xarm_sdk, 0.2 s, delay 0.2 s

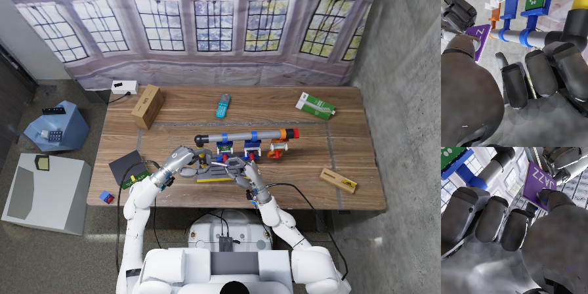R 370 33 363, 23 97 12, -91 26 -33, 3, tips -45 -155 233, -44 -165 233, -21 -141 139, -5 -146 136, 10 -155 126. L 385 96 360, 12 -84 -53, 90 -14 41, 28, tips -46 144 227, -47 183 227, -19 148 133, 3 148 132, 18 157 122. Camera -38 34 1387, 43 1 -90, -1 -100 -2
right.set_servo_cartesian([369.5, 33.4, 362.6, -70.3, 69.3, 5.0])
right.set_gripper_position(27)
right.move_thumb(-45.0, -154.6, 232.7)
right.move_index(-43.8, -165.4, 232.5)
right.move_middle(-21.2, -141.2, 138.6)
right.move_ring(-5.5, -146.1, 136.0)
right.move_little(9.7, -155.4, 126.1)
left.set_servo_cartesian([384.6, 96.2, 360.3, 142.4, 47.7, 51.7])
left.set_gripper_position(246)
left.move_thumb(-46.0, 144.3, 227.1)
left.move_index(-46.7, 183.2, 227.2)
left.move_middle(-19.0, 147.8, 133.2)
left.move_ring(2.6, 148.2, 132.1)
left.move_little(18.4, 156.7, 121.6)

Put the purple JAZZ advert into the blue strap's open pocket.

right.set_servo_cartesian([369.4, 33.4, 362.5, -70.5, 69.3, 4.8])
right.set_gripper_position(0)
right.move_thumb(-45.1, -154.3, 232.9)
right.move_index(-43.7, -165.1, 232.4)
left.set_servo_cartesian([386.0, 77.3, 350.4, 142.6, 48.5, 51.6])
left.set_gripper_position(244)
